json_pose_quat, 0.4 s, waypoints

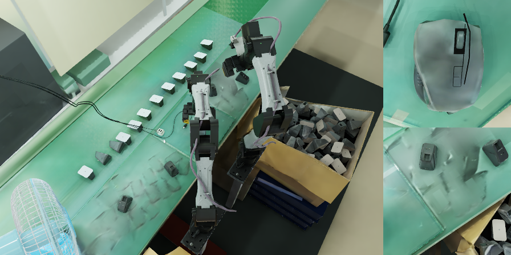R 195 -357 310, 36 -30 -88, -56 -83 5, 94. L 258 -167 97, -6 8 -100, -83 -55 0, 85. Camera -103 396 1167, 30 -42 -86, -82 -57 0
{"right": {"position": [0.195, -0.357, 0.310], "rotation": [0.093, 0.930, -0.277, 0.223], "gripper": 0.094}, "left": {"position": [0.258, -0.167, 0.097], "rotation": [0.020, -0.880, 0.472, 0.042], "gripper": 0.085}}

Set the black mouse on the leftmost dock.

{"right": {"rotation": [0.092, 0.930, -0.277, 0.224]}, "left": {"position": [0.261, -0.172, 0.046], "rotation": [0.047, -0.876, 0.473, 0.076], "gripper": 0.084}}
